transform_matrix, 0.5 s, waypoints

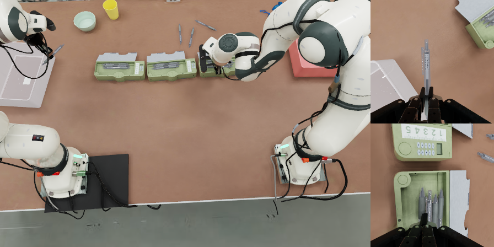R 464 -193 52, 37 1 -93, 93 3 37, 0. L 480 596 164, 1 -2 -100, -62 -78 1, 10. Camera -247 -3 1105, 35 -2 -94, -5 -100 0
right matrix: -0.029 0.927 0.373 0.464 1.000 0.027 0.009 -0.193 -0.002 0.374 -0.928 0.052; gripper: 0.000
left matrix: 0.784 -0.620 0.010 0.480 -0.620 -0.784 -0.019 0.596 0.020 0.009 -1.000 0.164; gripper: 0.010

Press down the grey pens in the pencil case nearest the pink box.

right matrix: -0.027 0.928 0.371 0.459 1.000 0.025 0.009 -0.196 -0.001 0.372 -0.928 0.052
left matrix: 0.559 -0.829 -0.002 0.493 -0.829 -0.559 0.005 0.510 -0.006 -0.001 -1.000 0.156; gripper: 0.000
